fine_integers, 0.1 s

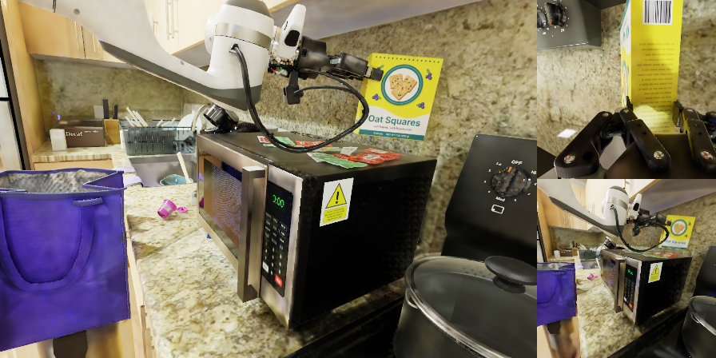R 921 -206 451, 67 -72 -19, 73 68 0, 47. Camera 322 -461 391, 72 63 -28, 67 -74 7
92092,-20567,45148,7184,16460,-5932,4746

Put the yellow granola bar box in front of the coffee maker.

91996,-20614,45340,7184,16417,-5947,739
